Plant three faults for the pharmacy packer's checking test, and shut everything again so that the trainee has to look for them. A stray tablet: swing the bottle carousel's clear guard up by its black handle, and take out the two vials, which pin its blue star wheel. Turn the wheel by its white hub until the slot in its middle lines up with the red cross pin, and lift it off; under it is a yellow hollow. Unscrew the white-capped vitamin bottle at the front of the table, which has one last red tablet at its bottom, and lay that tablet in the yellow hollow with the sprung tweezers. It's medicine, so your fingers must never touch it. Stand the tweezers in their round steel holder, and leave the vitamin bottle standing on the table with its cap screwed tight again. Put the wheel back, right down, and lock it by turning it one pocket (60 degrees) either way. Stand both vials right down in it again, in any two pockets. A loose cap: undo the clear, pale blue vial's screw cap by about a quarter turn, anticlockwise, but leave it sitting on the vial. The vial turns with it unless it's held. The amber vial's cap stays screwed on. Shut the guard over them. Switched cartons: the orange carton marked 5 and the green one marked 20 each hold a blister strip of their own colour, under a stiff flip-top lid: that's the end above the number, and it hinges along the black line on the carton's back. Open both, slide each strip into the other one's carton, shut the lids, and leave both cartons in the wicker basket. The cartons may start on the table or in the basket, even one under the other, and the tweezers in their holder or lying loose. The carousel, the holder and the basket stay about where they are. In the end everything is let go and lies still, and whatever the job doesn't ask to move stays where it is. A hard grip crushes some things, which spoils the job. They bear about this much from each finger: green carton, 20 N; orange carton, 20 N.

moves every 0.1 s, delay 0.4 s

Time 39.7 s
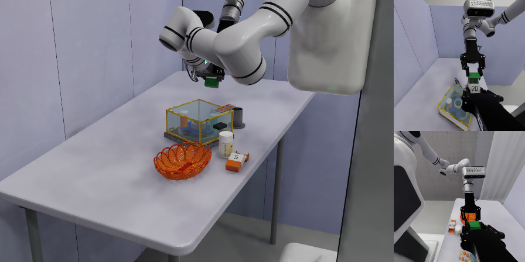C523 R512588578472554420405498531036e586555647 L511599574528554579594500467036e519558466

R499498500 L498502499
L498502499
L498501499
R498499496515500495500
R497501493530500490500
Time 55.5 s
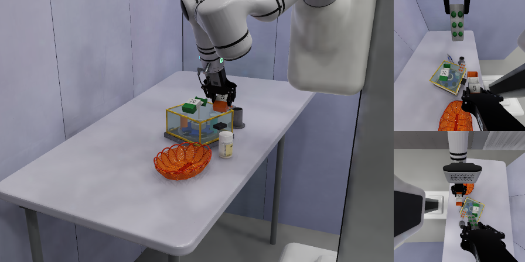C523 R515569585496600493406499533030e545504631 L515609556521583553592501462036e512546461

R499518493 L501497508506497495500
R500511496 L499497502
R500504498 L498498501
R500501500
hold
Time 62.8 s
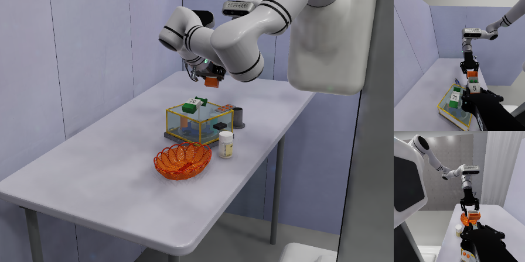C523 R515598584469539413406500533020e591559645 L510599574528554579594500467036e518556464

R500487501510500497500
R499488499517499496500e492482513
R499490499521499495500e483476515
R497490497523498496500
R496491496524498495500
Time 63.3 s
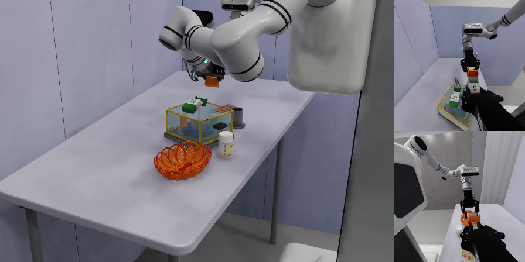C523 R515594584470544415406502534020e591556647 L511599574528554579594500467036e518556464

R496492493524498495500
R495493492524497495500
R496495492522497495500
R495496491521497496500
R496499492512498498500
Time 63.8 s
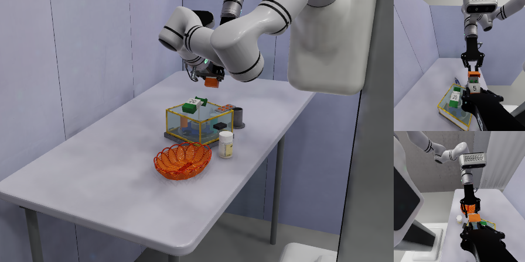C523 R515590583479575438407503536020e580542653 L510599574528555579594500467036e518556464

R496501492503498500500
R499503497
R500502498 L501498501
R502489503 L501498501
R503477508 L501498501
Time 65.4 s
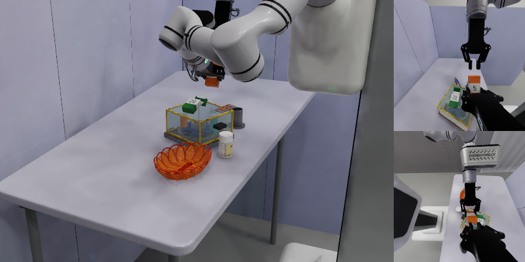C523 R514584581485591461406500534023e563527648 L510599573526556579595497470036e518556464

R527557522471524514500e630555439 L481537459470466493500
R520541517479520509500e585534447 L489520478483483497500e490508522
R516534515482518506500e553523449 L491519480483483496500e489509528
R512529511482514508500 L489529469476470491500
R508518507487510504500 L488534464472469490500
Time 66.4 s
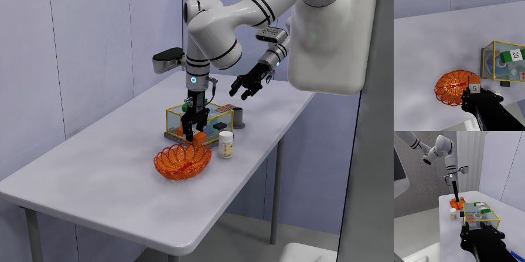C523 R529619594437546438430500571041e629563629 L497632539497600510559494580036e508554478

L501509501500500500514e506508503
L501503500500499500506
hold
hold
hold
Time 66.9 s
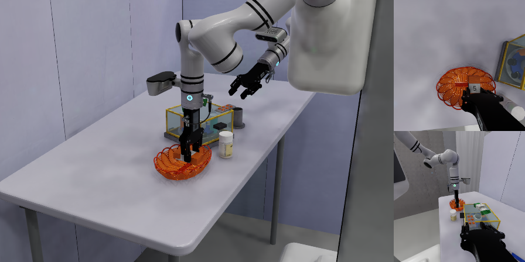C523 R529619594436545437430501572041e629563629 L496644536500600500551500586037e510558486

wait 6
L500487500
L500474500
L499466501500503500500
L499464501499504500500
L499464515500520501510
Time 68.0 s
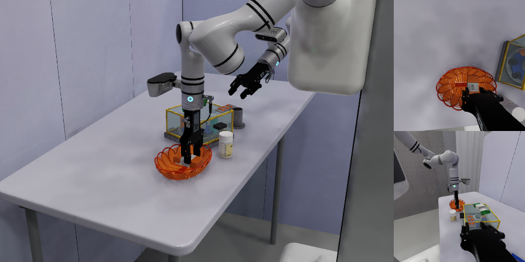C523 R529619594436545438430501572041e629563629 L496643536500600500551500586042e510558486

L498466527502536501510
L498471541503542502508e486482531
L497476546502541502500e489483539
L501483555505542501500
L500486559508542500500
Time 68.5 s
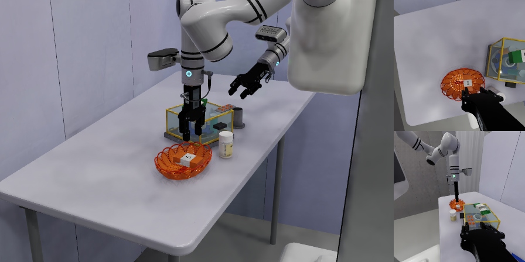C523 R529619594436545438430501572041e629563629 L496627540500600501567500574048e504551489

L501491556510541500500
L502493554512541499500
L502496545513540498500
L502498539513539497500
L502499522507522498500
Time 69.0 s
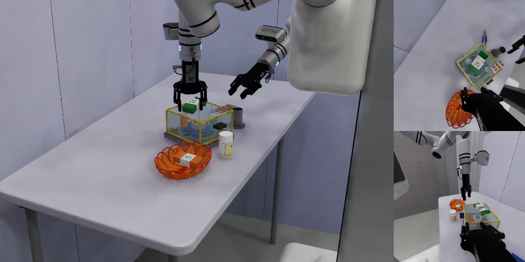C523 R529619594436545438430501572041e629563629 L494618564501600510600498505052e500543504

L503498510502505499500
L503500503
L502501501
L503500501
L502500501
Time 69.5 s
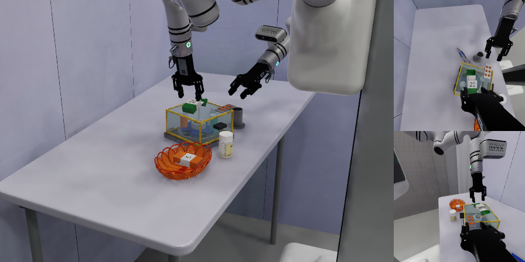C523 R529619594436545438430501572041e629563629 L494616581513597523587500450052e500540512

hold
hold
hold
hold
hold
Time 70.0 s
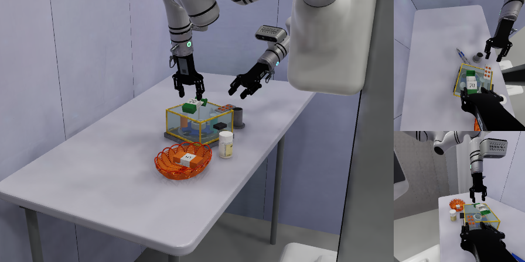C523 R529619594436545438430501572041e629563629 L495616581513596523586500449052e500540512

R500502499 L500501501
R499503498 L500503501501499501500
R498505498 L500503501
R498506498 L500504500
R499506498 L499504500
R499505497 L500504500
R499505497 L499504500500500501500
R499505497 L499504501
R498505497 L500505501
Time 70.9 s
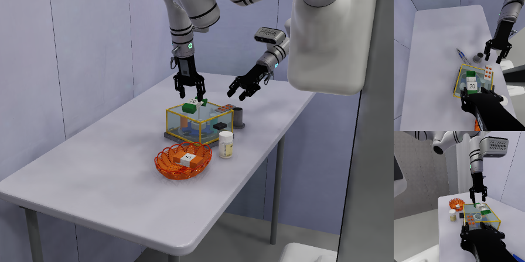C523 R528620593436545438430500572041e628564628 L495617582513596523586501450052e500540512

R498505497 L500505500
R498505497 L500506500
R498505497 L499506501
R498505496 L499506501
R499504497 L499504500
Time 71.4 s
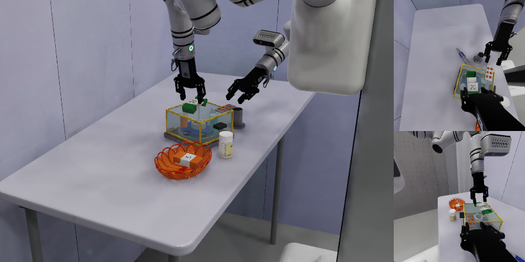C523 R527622592436545438430500572041e627565628 L496619582512596524586502449052e501541512

R499504497 L500504500
R498504497 L500505501
R498504497 L500506501
R498504497 L499506501
R498504497 L500506501
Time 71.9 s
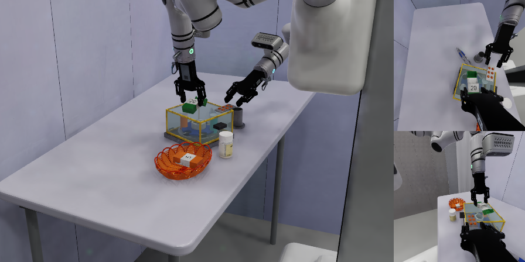C523 R525624591436545438430500572041e625566627 L496621583512596524586502449052e501542513

R499503497501500500494 L500504500500499501494
R500502499501500500494 L499502499500499501494
R501501499500500500487 L499501499501500500487
R501501500500500500487 L498500499500500500487
R501501500499500499491 L498500500500499500487
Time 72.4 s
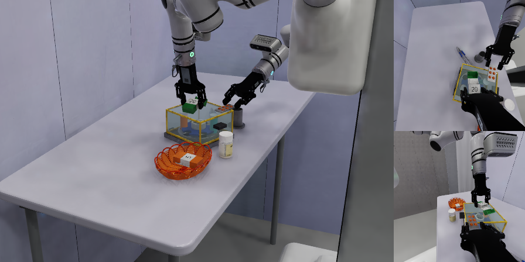C523 R524625590436545438430500572041e624567626 L496623584512596524586502450052e502543513

R501501500499500499494 L498499500500499500492
R501501500500500500495 L499500500500500500494
R501501500500500500495 L499500499500500500495
R501501500500500500505 L499500499500500500495
L499500500500500500505
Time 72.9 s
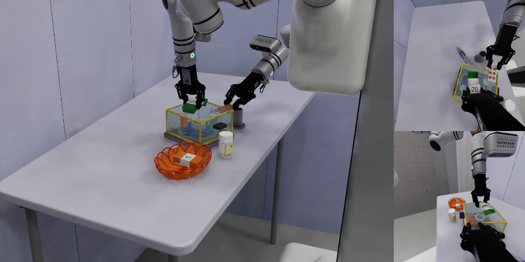C523 R524625589436545438430500572030e624567626 L496624584512596524587502450036e502544513

hold
hold
hold
hold
R500488500 L501488500
R500476500501500499500 L502476500501500500500
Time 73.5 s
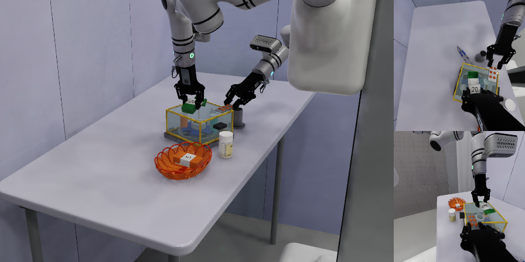C523 R524625589436545438430500572030e624567627 L496624583511596524587502450036e502544511

R498458500506497498500 L510468494514496494500
R498449500510495496500 L518468486525493488500
R496439500515492495500 L519472474530490484500
R496435500518491493500 L523471475533489483500
R492432498522488492500 L522475477529489483500
R491433496525486490500e393434547 L519479480525490485500
R482435496533483487500e357406515 L513491487513495491500e535520481
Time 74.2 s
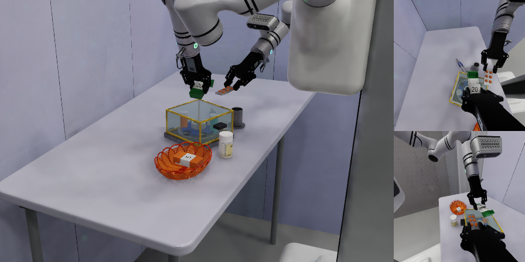C523 R524608589441554439429502570030e623558637 L502610582520586548589504454036e503548495

R479443494535482485500 L510501493502499495500e514509497
R483452494530485487500e389412463 L506502499
R485460491536482483500e393415428 L502501500
R490472491527485487500e427440435
R493481490534483482500e432447404
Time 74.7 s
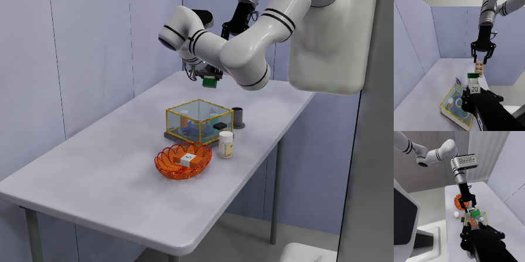C523 R521582588467583455418498557030e585531657 L510599574527554580595501468036e522563469

R495496488522488488500
R498507484508494496500
R500515492
R499516492
R500510494
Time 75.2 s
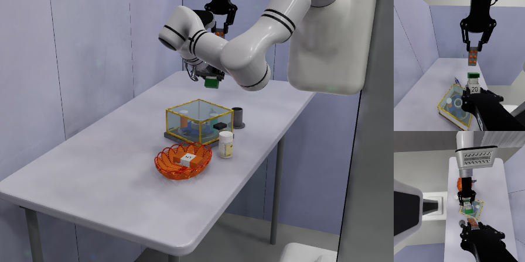C523 R514570587498600496407500536030e547504633 L510599574528555579594500467036e522563470

R501503497
R501500498
R501500498
R501500498
R501500498
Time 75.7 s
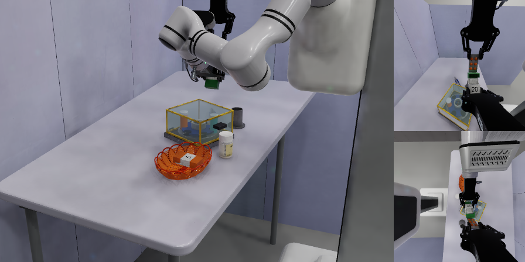C523 R514575584500600500406500534030e542505625 L511599574528555579594500466036e522563470

R501500498
R501500498
hold
hold
hold
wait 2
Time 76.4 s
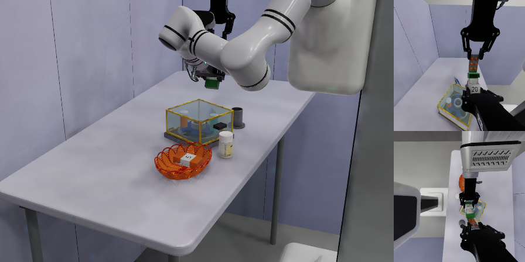C523 R514575583500600500406500534030e543505627 L511599574528555579594500466036e522563470

hold
R500494500496500502500
R500488500491500503500
R499489503481500506500
R499495506473501509500 L501502498
R500500510471503509500 L501502498
R500501509471503509500 L500502498
R498512501481503505500 L500502499
R497523495492503501500
R496526487
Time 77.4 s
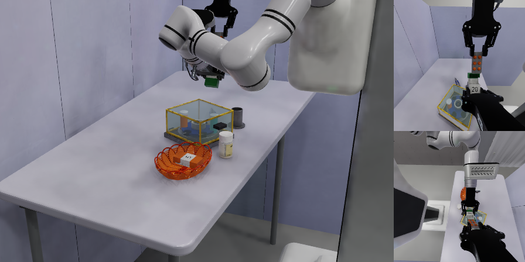C523 R514571581490594469405500530030e553512643 L511598574528554579594500467036e522563470

R495526487
R496521490
R498515494
R499510500496501501500
R500508504492501503500e522525505
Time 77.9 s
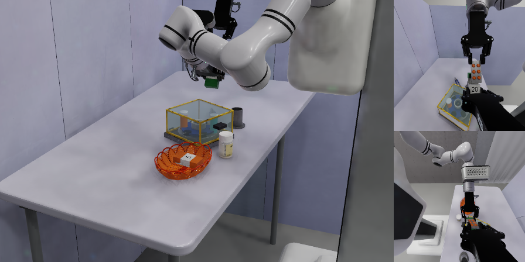C523 R512579578482584448406500533030e566528653 L511599574528555579594500467036e522563470

R502506509487501504500e533532507
R503504510484501504500
R504504511483502503500
R504503510483502504500
R504504510483502503500
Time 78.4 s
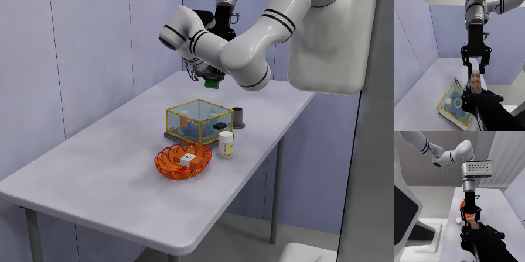C523 R511584576479578441405499532030e570536652 L511599574528555579594500467036e522563470

R504506510483502503500
R503500507497501499500
R503493504510501494500
R501489502521499495500
R500493503525499495500
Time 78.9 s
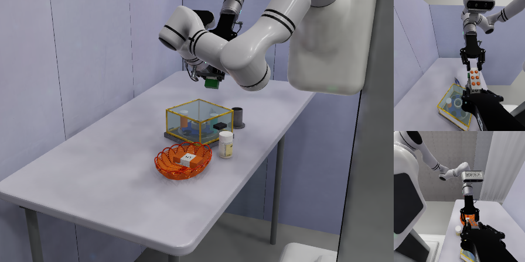C523 R513584580472555421405498532030e585548652 L511599574528555579594500467036e522563470

R499493503526498496500
R499494504526498495500
R498493504526498495500
R498491504527498495500
R497494503517499498500
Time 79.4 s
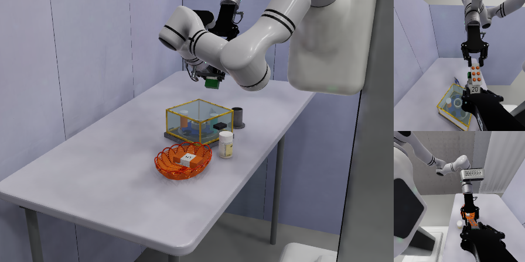C523 R514580580477573435406502535030e578538654 L511599574528555579594500466036e522563470

R497496502506498501500e489494492
R499501505
R499501503
R498502504
R498501504
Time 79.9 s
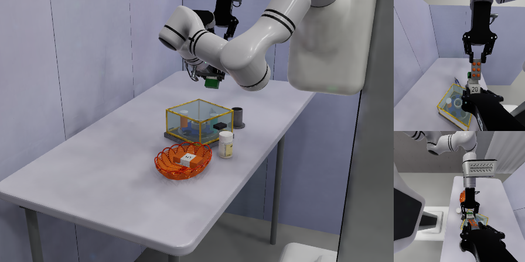C523 R514577580486592464406498533030e558518648 L511599574528555579594500467036e522563470

R500501503
hold
hold
hold
R499502499502500500500
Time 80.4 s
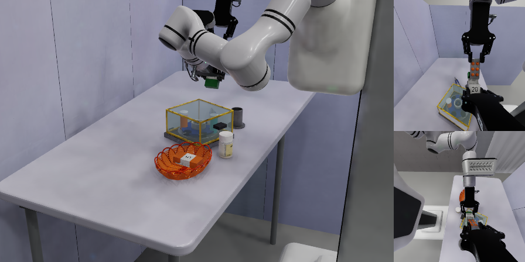C523 R514577581486592465406498533030e557519647 L511599574528555579594500467036e522563470

R498504497504500499500
R498504496504500499500
R498504495503500499500
R499505496503499499500
R499504495
R499504496
R499506496501500499500
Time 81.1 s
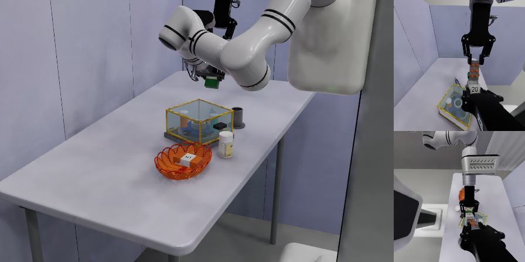C523 R513579581486594469406497534030e555518645 L511599574528555579594500467036e522563470

R499506496
R499505496
R499506497
R499506497501500500500
R500506497
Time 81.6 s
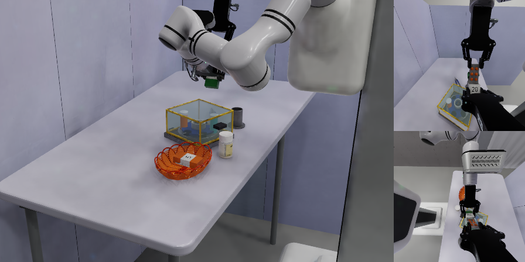C523 R512581579488595472406498533030e553519643 L511599574528555579594500467036e522563470

R500506497
R500506497501500499500
R500506498
R499506497
R499507497501500500500 L500498501
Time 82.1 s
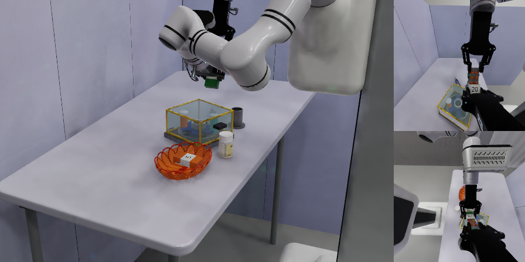C523 R512584578488595473406497533030e552520641 L511599574528555579594500467036e522563470

R500500500 L501497501
R500500500 L501497502
L500498501
hold
hold
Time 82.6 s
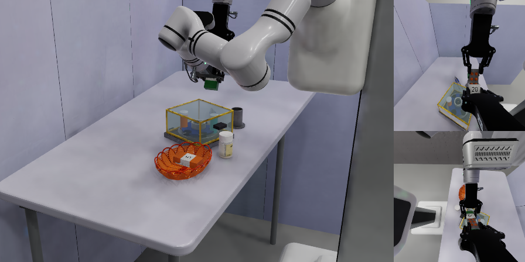C523 R512586578489596474406498533030e551520640 L510600573528556578594500467036e522563470

R500502499495500502500
R500502500490500503500
R500501502487501504500
R501502504487501504500
R501502506487501504500
R501502507487501503500
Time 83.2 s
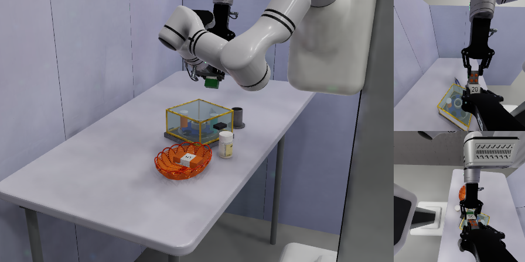C523 R512586578487595470405497532030e553522642 L511599574528555579594500467036e522563470

R500503503497502500500
R499503499506502497500
R498502496509499498500
R498503496506499499500
R498505497504499499500
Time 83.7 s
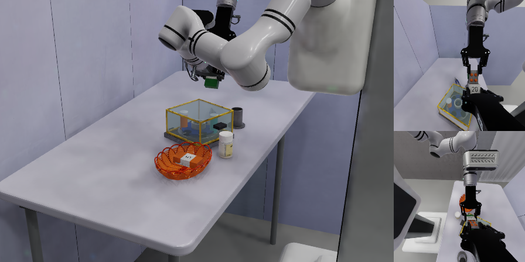C523 R512586579481585452406498533030e566531651 L511599574528555579594500467036e522563470

R498505498503500499500
R499505498
R499506498
R499506498
R499506497
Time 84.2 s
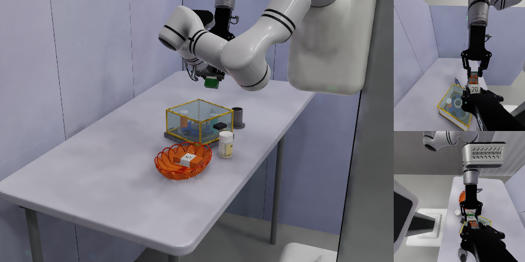C523 R512588577484590460406498533029e560528648 L511599574528555579594500467036e522563470

R498506497 L501499501
R498506497 L501497502
R498504497 L501497502
hold
hold
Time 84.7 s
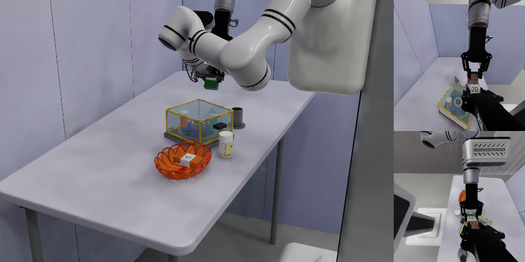C523 R511590577484591461406498533029e559529647 L510600573528556578594500467036e522563470

hold
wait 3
R500499500500500500514
R500499500500500500511
R500500500500500500507
hold
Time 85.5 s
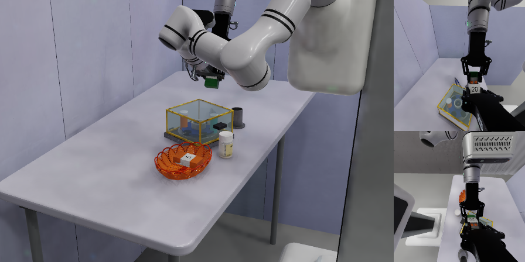C523 R511592576484591461406498533029e558530646 L511599574528555579594500467036e522563470

hold
hold
R502488503501500498500
R503475505501500497500
R503482513489500503494
